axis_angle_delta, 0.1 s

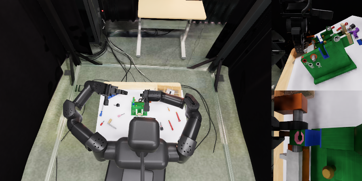R 516 -50 86, 47 0 -88, 0 100 0, 9. L 482 128 185, 5 -89 -45, 44 43 -79, 14. Camera -88 36 1337, 46 1 -89, 3 -100 1

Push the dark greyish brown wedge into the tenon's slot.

right position: 0.7 -0.2 0.3; rotation: -0.54 -0.40 -0.74 0.5; gripper: 0.0
left position: 0.0 0.0 0.0; gripper: 1.4
